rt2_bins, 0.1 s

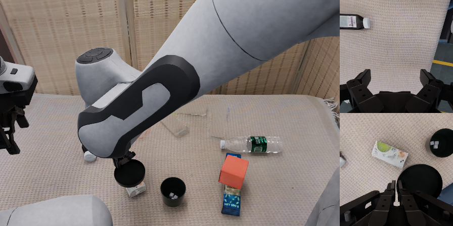R 277 166 177, 3 1 -100, -65 -76 -3, 4. L 291 402 268, 0 0 -100, -99 -14 0, 85. Camera -156 42 725, 75 -3 -66, -4 -100 0

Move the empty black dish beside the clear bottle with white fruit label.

0 127 139 123 128 128 120 255 128 128 128 128 128 128 1
